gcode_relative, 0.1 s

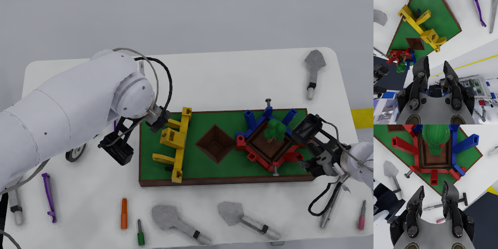R 404 -240 149, 38 33 -86, 65 -76 -1, 39. L 496 121 241, 17 -18 -97, 71 70 0, 32. Camera 139 72 1019, 39 -2 -92, -6 -100 0

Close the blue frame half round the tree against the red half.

T1 G91 G1 X0.6 Y0.4 Z-1.7
T2 G91 G1 X0.0 Y0.0 Z0.0 A0.0 B0.0 C0.0 S31.9
